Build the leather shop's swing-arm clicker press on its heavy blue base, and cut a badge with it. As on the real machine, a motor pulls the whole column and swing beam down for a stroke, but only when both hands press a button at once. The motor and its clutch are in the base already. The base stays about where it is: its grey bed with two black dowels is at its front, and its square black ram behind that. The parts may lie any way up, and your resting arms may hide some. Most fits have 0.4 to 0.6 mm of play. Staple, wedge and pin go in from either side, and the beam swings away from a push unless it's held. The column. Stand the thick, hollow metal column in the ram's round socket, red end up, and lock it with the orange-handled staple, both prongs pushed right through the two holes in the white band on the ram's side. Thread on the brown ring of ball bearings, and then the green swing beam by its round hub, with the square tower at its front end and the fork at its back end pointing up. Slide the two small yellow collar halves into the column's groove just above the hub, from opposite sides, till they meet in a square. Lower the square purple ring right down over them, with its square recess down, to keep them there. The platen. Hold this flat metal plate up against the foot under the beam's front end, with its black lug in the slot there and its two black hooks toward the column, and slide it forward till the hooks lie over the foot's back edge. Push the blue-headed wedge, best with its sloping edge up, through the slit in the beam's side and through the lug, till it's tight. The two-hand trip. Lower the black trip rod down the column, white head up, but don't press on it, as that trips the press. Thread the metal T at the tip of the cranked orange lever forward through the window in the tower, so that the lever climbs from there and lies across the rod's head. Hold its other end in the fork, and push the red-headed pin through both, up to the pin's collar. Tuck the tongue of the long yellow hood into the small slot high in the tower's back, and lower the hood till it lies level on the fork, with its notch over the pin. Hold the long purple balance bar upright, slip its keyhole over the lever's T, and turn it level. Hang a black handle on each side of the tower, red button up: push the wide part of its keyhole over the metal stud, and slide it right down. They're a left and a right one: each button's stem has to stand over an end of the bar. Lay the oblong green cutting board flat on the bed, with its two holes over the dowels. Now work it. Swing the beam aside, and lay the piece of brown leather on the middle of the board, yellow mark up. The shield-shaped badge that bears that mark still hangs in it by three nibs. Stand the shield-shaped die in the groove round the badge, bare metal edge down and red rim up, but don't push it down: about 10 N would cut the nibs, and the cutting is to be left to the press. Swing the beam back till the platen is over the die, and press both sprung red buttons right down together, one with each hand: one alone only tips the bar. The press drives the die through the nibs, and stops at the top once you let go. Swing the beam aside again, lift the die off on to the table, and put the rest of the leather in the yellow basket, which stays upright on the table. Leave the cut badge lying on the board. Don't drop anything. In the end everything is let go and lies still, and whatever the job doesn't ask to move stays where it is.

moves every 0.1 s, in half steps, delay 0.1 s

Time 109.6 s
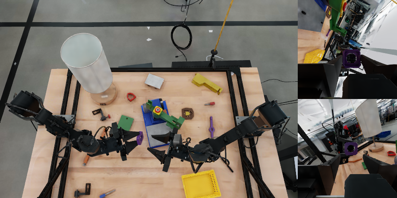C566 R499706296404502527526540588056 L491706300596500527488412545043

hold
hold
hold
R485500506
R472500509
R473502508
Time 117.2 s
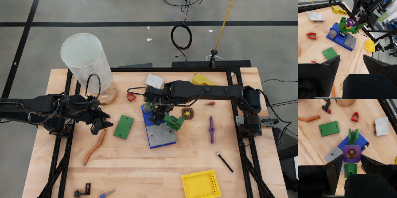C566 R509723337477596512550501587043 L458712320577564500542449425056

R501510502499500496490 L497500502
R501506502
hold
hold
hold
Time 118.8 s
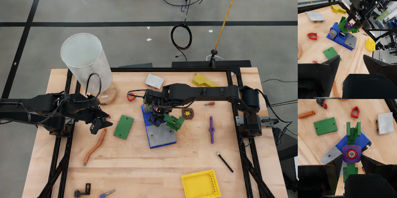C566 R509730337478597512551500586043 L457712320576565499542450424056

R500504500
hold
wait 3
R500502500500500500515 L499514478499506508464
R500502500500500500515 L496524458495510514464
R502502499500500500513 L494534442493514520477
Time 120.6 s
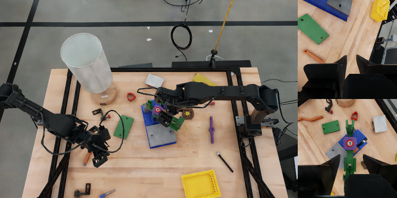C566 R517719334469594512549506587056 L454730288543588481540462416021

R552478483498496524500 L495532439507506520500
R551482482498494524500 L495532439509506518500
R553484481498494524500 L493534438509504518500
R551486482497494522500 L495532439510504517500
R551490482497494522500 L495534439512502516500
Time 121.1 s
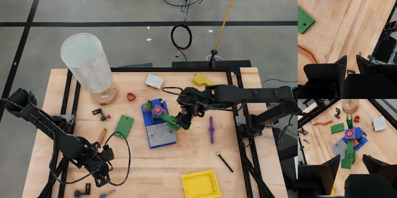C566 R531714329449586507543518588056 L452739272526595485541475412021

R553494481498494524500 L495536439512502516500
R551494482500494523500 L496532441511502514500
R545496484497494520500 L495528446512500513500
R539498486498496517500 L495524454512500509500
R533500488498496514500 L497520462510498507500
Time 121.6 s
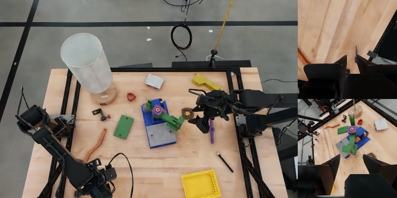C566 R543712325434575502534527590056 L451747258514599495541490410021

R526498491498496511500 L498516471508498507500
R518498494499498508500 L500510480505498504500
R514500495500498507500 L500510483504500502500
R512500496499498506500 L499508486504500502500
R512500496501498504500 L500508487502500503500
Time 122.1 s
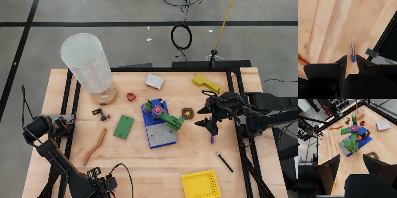C566 R548712323428569500530531590056 L451750251510600501542497409021

R510500497501500504500 L500506490502500503500
R508498497 L500506490
R508498497500498503500 L498506491504500502500
R508498497500498503500 L501504492
R509500498500498503500 L500504493
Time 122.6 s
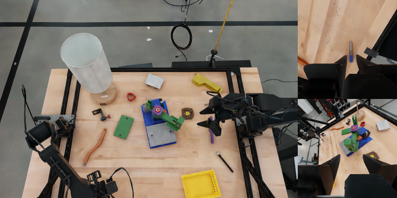C566 R551711322426567499528532591056 L450752249508600503542500409021

R504500499 L499504496
hold
hold
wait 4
L501516502500498500500
L504530502
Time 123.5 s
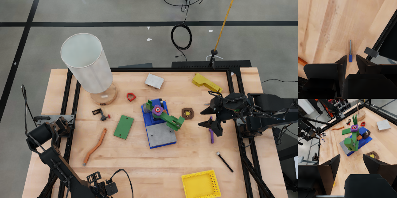C566 R551711322425566499527532591056 L450753248507600504542500409021

L505528504
L504522502
L501520502
L501520502
L501516502
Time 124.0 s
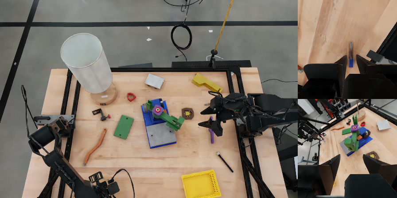C566 R551711322425566499527532591056 L451759249507600504544500410021

L501512502500498500500
L501510502
L500510500
L501512502
L501510502
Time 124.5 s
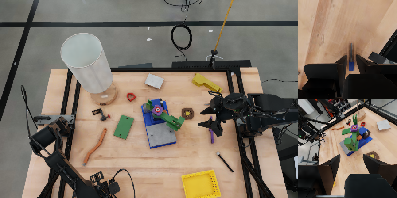C566 R551711322425566499527532591056 L451762249508600504544500410021

L500508500
hold
hold
hold
hold
L500500500500500500479
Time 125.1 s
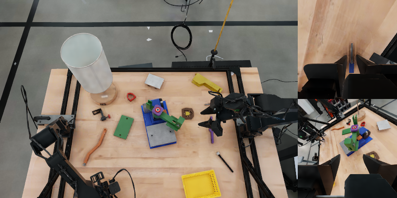C566 R551711322425566499527532591056 L451763249507600504544500410021

L500500500500500500479
L500500500500500500491
hold
hold
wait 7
R484498479501498512468 L500480500
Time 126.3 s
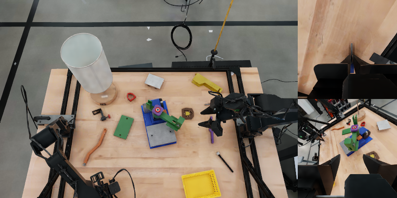C566 R551711322425566499527532591056 L451763249507600504544500410004

R469496458501494522468 L498460501
R458496447498496527480 L514448505494500489497
R455494443496496528500 L525450514490500480497
R464496452495498524500 L525462514488500481497
R463496453494502525500 L526466515487498480497
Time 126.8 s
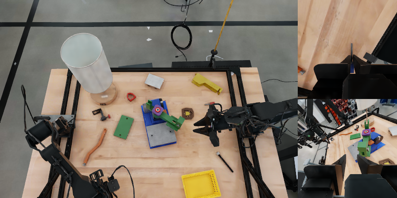C566 R543710310414551494517538591026 L454753250515599500544493411004

R458496447488504527500 L532468519485498474497
R466496458490502523500 L529474516489498478497
R466494458487504522500 L530474517489498476497
R462494449484506525500 L537466520486496471497
R471496462486506518500 L528476514490496477497
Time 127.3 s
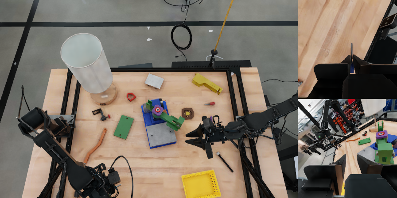C566 R534709299406532493510548587026 L462746254535593490543475413004

R471496464483508518500 L529474516490496477497
R461496452480508523500 L537466520487494470497
R457492442473510528500 L545458527485492464497
R458492447471512524500 L545458527485490464497
R459494448470514523500 L544458525485490464497
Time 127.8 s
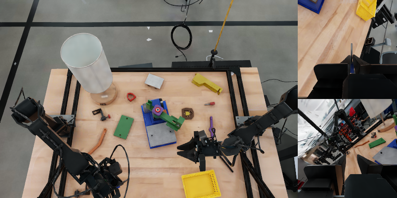C566 R525708287401512496505565576026 L471738259558580483538455419004

R460494450468514521500 L542460526486490465497
R464494452472512519500 L542458526488488464497
R467494455473512518500 L544456525488486464497
R474496465478510514500 L543456528488484464497
R478496474481508512500 L543456528486486465497
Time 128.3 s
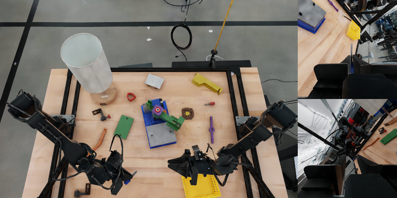C566 R516707275400496506500582557026 L483728265581555483529436428004

R488500487489504506500 L542458529488484467497
R495500496 L540458527489484466497
L542458526489482466497
L543458528488482467497
L542458529488482467497
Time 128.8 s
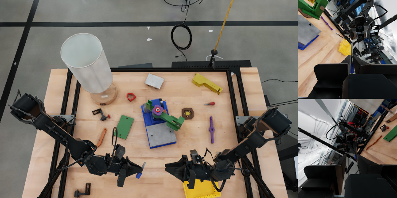C566 R514707272401493509498586551026 L494717272596527491516423439004

L535464526488484471497
L523474518493488480497
L520478513494490485497
L518480511495490486497
L518480511495492486497
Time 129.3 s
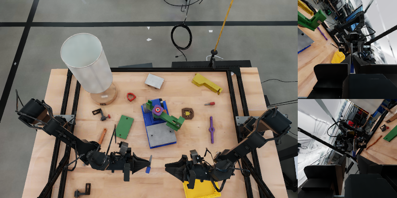C566 R514707272401493509498586551026 L501710277600507502507416446004

L516484511496492488497
L510490507497494492497
L508490507498496494497
L506490505498498494497
L508490504496498495497
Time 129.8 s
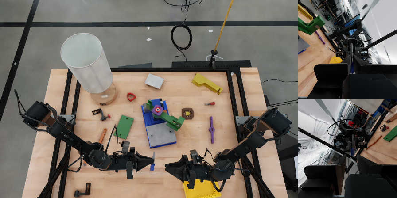C566 R514707272401493509498586551026 L504707279600499507503414449004

L508492504496496495497
L508492504496496495497
L506494505498496494497
L504494502
hold
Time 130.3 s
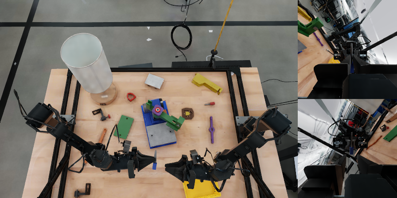C566 R514707272401493509498586551026 L506705280599495510500413451004

hold
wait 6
R484500502
R471498504
R472498503
R478498501
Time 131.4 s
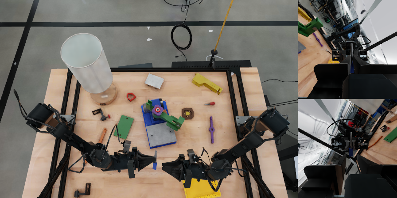C566 R510707273401493510499585552026 L506705280599495510500413451004

R480498503
R481498502
R486498501
R488498501
R490500500
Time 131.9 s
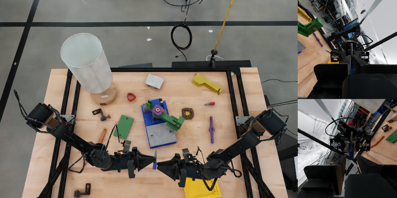C566 R506707273401493509499585552026 L506705280599495510500413451004

R491498502
R490498500
R490498500
R491498502
R496498501
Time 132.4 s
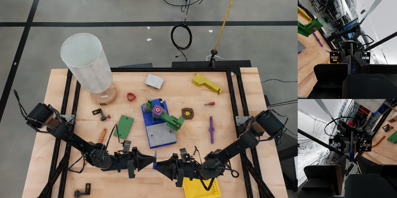C566 R504707274401493509499585552026 L506705280599495510500413451004

hold
hold
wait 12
R500500500498500501475
R500500497500500500475
R500500500500500500487
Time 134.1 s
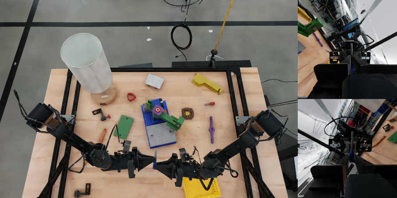C566 R503707274401493509499586552012 L506705280599495510500413451003

R500498500500500500490
R501500502500500500490
R500500500500500500490
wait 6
L500500500500500500514
L500500503500500500514
L500500500500500500511
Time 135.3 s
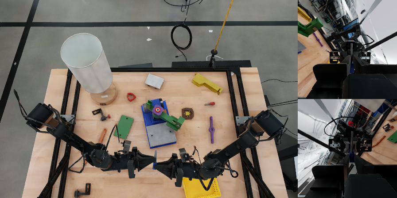C566 R503707274401493509499586551011 L506705280599495510500413451010

hold
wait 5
L477502500
L455504496
L440508510509504508500
L436510525518508514500
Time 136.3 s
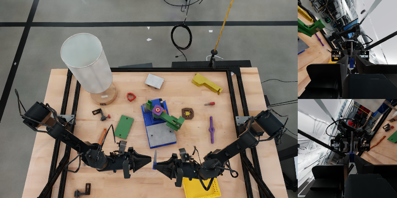C566 R503706274401493509499586551011 L500705280599495510501413450016

L458508524516506511500
L466508528517508512500
L460506540522512519500
R508506504508498494490 L451510551525514526500
R515514506517496490490 L450512550523512528500
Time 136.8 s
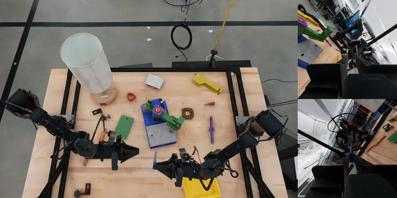C566 R503707274401493509499586552011 L489707288600509502508423437016

R523522510527492482490 L448512551522512529500
R527524512530492480490 L449510553520510527500
R519516508520494487490 L468508534513506518500
R518514507520494487490 L467508532509506518500
R522518509524492482490 L458506544511506524500
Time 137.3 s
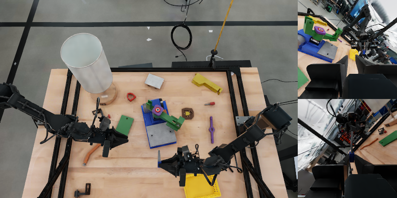C566 R508711276400505503506573568011 L478709300596530497517436425016

R519516508519492486490 L465506536508504521500
R517518510519492486490 L465508536507502522500
R521520512522492483490 L456506545506500525500
R519516508520494487490 L463504538504500522500
R522518509521492484490 L462508536502500523500
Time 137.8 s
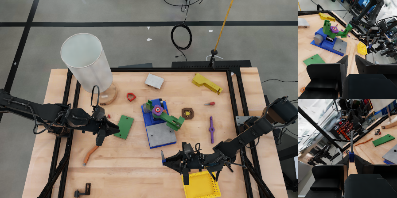C566 R513716278402518498510558581011 L467711311587550498529446421016

R527522512527488480490 L456506545499496526500
R519516508519492486490 L468504531499498518500
R519518508519492486490 L478502524497498512500
R525520514523490480490 L478502524497496512500
R534528515528486474490 L483502518497496510500
